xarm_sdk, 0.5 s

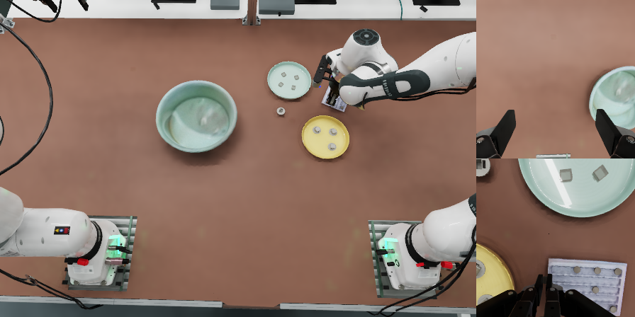R 540 -314 47, 2 0 -100, 93 -38 2, 10. L 612 523 417, 3 -5 -100, 1 -100 5, 89. Camera -55 37 1038, 33 1 -94, 1 -100 -1
right.set_servo_cartesian([539.8, -313.6, 46.8, 178.9, -0.3, 67.9])
right.set_gripper_position(95)
left.set_servo_cartesian([611.9, 522.9, 417.4, 177.2, -1.5, 0.5])
left.set_gripper_position(850)

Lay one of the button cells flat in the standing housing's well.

right.set_servo_cartesian([515.2, -161.5, 52.0, 180.5, 0.0, 67.5])
right.set_gripper_position(2)
